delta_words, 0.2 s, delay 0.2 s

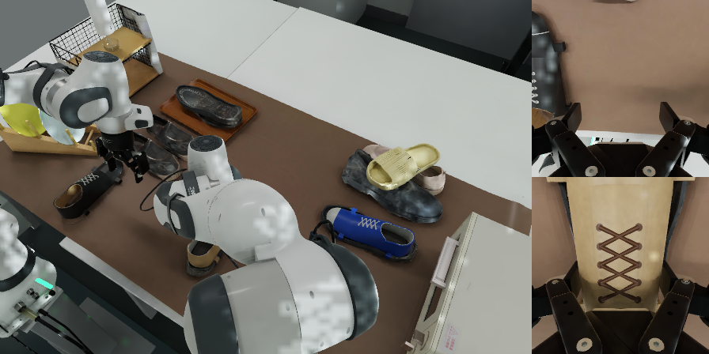R -139 931 496, -6 99 -9, 89 1 -45, 73. L -377 827 623, -9 98 -19, 89 0 -45, 87. Camera 965, 0 80 60, 100 -1 0

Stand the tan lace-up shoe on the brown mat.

R right 4 up 1 near 2 tipaway 0 close 40 L right 0 open 1
